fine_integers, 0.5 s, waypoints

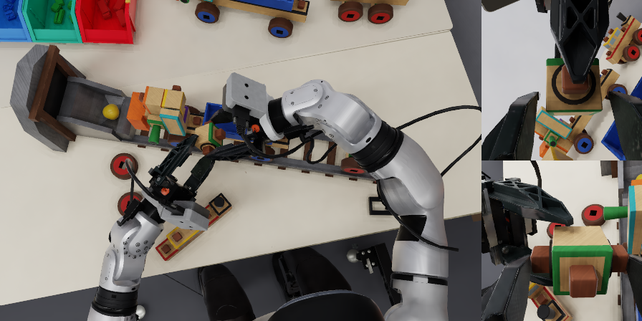R 324 71 215, 2 88 -48, 94 -18 -29, 58. L 312 91 208, 66 -73 16, -34 -48 -81, 43. Camera 138 62 822, 23 -4 -97, -17 -98 0
32379,7050,21460,-17753,-12343,-7508,5774,31176,9137,20826,-12311,15524,-23167,4305

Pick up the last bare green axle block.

32381,7052,21461,-17749,-12335,-7495,1657,32003,8391,20896,-12367,15487,-23107,4338
